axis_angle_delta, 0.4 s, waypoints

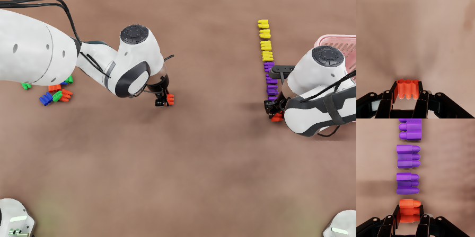R 381 -333 18, 0 0 -100, 4 -100 0, 36. L 432 58 16, 1 -17 -99, 100 3 0, 40. Camera -2 0 892, 38 1 -93, 3 -100 0

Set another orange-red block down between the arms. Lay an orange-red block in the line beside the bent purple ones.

right position: 0.0 0.0 0.0; rotation: 0.05 -0.10 -0.99 0.2; gripper: 0.0
left position: -0.2 0.2 0.1; rotation: 0.75 0.16 0.64 0.3; gripper: 0.0
